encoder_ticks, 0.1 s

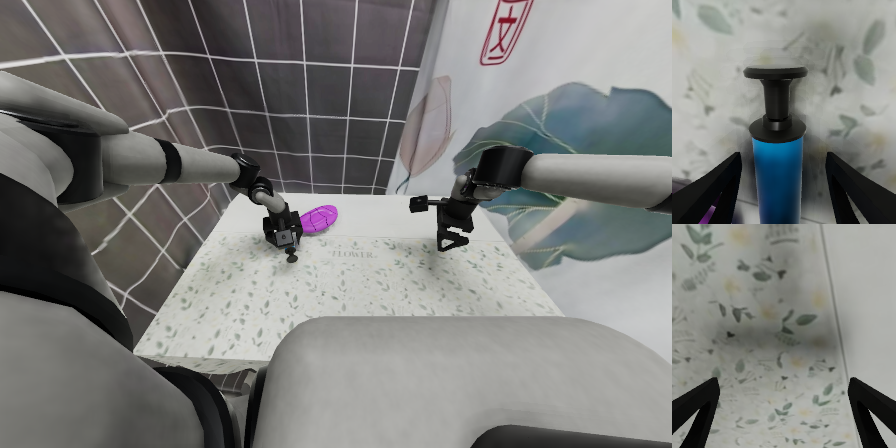R joints -60 71 -64 -131 12 67 -57, 402 -227 84, 0 0 -100, 94 -34 0, 89. L joints -80 45 -95 -76 -20 -47 -50, 428 216 20, -15 -4 -99, -31 95 1, 58. Torso joints 505. Base. Camera 65 62 484, 69 1 -72, 0 -100 -1
1367,2856,1315,558,2183,2808,1402,89,1135,2559,967,1183,1822,1516,1483,58,505,0,0,2048

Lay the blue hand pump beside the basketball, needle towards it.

1367,2856,1315,558,2183,2808,1402,89,1135,2556,967,1188,1821,1516,1484,60,505,0,0,2048
